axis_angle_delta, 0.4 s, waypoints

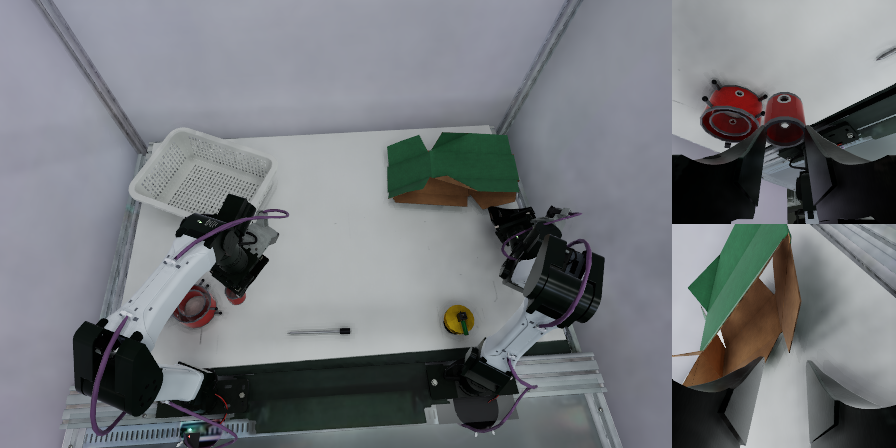R 410 -463 57, 95 -15 -26, -30 -60 -74, 45. L 219 222 126, 7 -7 -99, -63 -78 1, 41. Camera -85 13 959, 48 -3 -88, -6 -100 0

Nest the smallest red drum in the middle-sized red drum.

right position: 0.0 0.0 0.0; rotation: 0.89 -0.38 -0.25 0.1; gripper: 4.5
left position: -0.4 9.8 -0.5; rotation: -0.14 -0.08 -0.99 20.8; gripper: 0.0
